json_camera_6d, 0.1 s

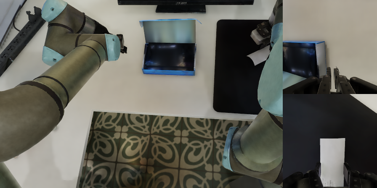R 442 -148 905, 16 38 91, -41 -81 41, 46. L -71 -170 971, 61 25 76, -79 7 61, 8. Camera 902, -16 -39 -91
{"right": {"position": [0.442, -0.148, 0.905], "rotation": [-0.899, 0.438, -0.031, -0.410, -0.813, 0.414], "gripper": 0.046}, "left": {"position": [-0.071, -0.170, 0.971], "rotation": [-0.095, 0.966, -0.240, -0.789, 0.074, 0.610], "gripper": 0.008}}

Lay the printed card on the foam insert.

{"right": {"position": [0.426, -0.143, 0.904], "rotation": [-0.908, 0.418, -0.021, -0.388, -0.823, 0.415], "gripper": 0.046}, "left": {"position": [-0.071, -0.170, 0.971], "rotation": [-0.094, 0.966, -0.240, -0.789, 0.074, 0.610], "gripper": 0.008}}
